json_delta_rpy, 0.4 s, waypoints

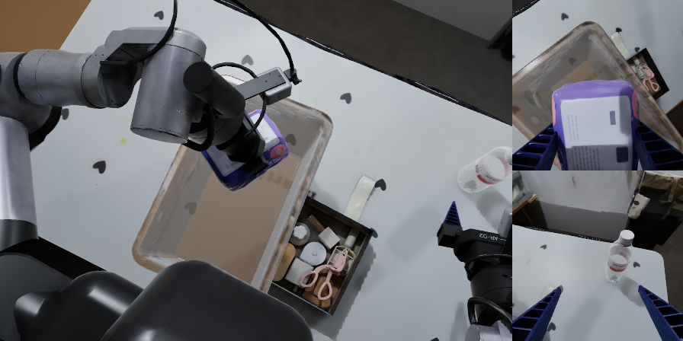R 449 -323 247, 81 21 -55, 27 -96 4, 103. L 360 80 312, 22 -32 -92, -55 -82 15, 78. Camera 149 -32 1105, 21 11 -97, 45 -89 0

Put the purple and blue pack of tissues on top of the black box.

{"left": {"position": {"x": -19.2, "y": -140.0, "z": -9.0}, "rotation": {"roll": 9.7, "pitch": -2.7, "yaw": -24.7}, "grip": 0.49}}
